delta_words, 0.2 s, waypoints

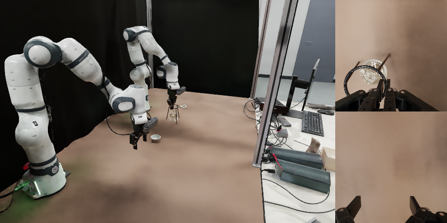R -156 653 1015, 0 100 0, -47 0 -88, 88. L 35 636 1535, 0 100 0, -47 0 -88, 9. Camera 767, 0 40 92, 100 0 0

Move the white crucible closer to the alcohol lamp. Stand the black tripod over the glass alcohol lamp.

R right 2 down 2 away 3 tipaway 0 L right 0 tipaway 0 close 9
